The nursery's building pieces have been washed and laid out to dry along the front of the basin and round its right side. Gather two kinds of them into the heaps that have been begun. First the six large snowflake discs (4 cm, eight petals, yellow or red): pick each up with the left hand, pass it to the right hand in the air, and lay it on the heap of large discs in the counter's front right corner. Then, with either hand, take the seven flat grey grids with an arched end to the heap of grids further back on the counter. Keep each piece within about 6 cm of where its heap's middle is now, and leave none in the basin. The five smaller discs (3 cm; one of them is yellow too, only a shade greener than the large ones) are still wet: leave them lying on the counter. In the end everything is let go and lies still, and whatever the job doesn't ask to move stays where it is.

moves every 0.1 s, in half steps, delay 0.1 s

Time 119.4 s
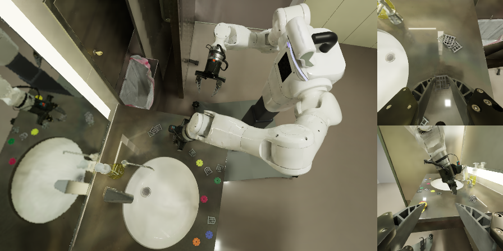C572 R518732362474526407404500527058e608744448 L479759319459590511523498597034e564642280

L436498520500520500500
L436498520500520502500
L436498520500520502500
L461498511500510500500
L465500507500506500500
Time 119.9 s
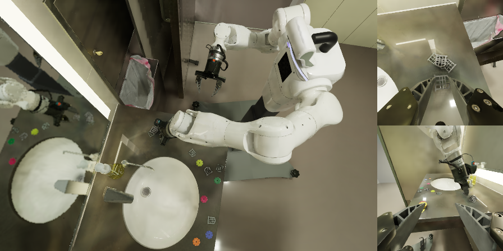C572 R518732362474526407404500527058e608744448 L465759324461590518539498592034e556648287

L465504513500510500500
L463502513500512500500
L476500504500506500500
L482506502500504502500
L485512507500506500500
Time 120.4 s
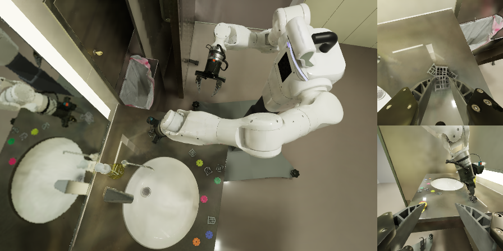C572 R518732362474526407404500527058e608744448 L459760327463590521546498589034e552651291

L485512507
L486508503498502500500
L488508503498504500500
L488508503500504500500
L488508501500504500500
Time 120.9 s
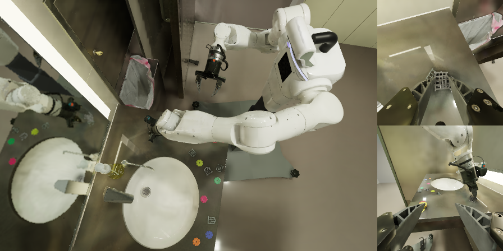C572 R518732362474526407404500527058e608744448 L455762329464590522550499587034e549654294

L492506501
L496502498
hold
hold
hold
L500500498500500500514
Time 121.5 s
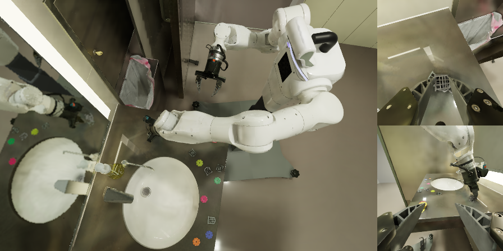C572 R518732362474526407404500527058e608744448 L454763329464590523551499586034e548656295

L500500498500500500512
L500498498500500500508
L500494498
L509488493500504500494
L519482490500506500493
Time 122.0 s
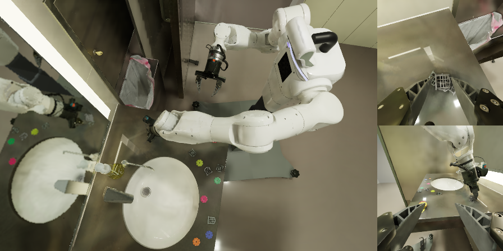C572 R518732362474526407404500527058e608744448 L454762329464590523552499586044e549655295

L534484479500508500500
L549488474500510500500
L557496467500510498500
L561498469502510498500
L561500467500510500500
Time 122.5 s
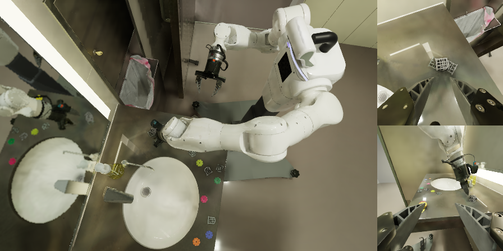C572 R518732362474526407404500527058e608744448 L465759322466591526558499581039e555649287

L561500467500510500500
L563500470500510498500
L561500467500510498500
L561500469502510500500
L561500467502510500500
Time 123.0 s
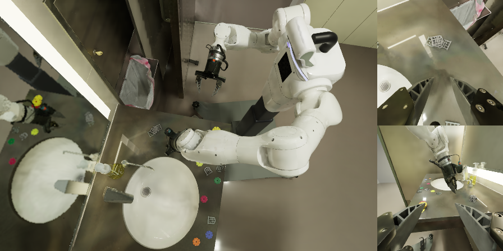C572 R518732362474526407404500527058e608744448 L481759311469590529566499575039e566643277

L563500468500510500500e540480478
L559498467500510500500e540480480
L536500481
L530502485500504500500
L534502483500506500500
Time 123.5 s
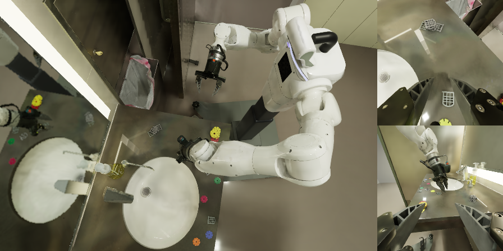C572 R518732362474526407404500527058e608744448 L493760305471591531571498571039e575640271

L538504479500504498500
L521502490
L514506495502504500500
L515510493
L515512491
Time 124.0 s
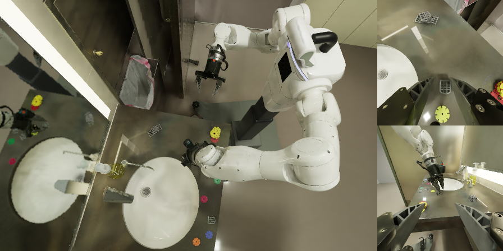C572 R518732362474526407404500527058e608744448 L499761301473591532573498568039e579640269

L510510495500502502500
L508508497
L510508497
L509508495500502500500
L507506495
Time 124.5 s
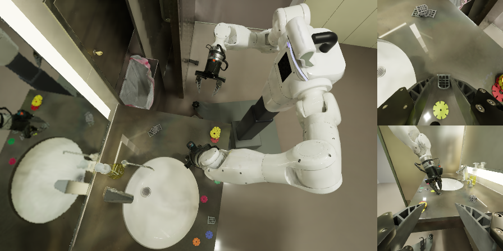C572 R518732362474526407404500527058e608744448 L502764299473591532574498567039e580641267

L504502498
hold
hold
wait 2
L498504504
L497506506
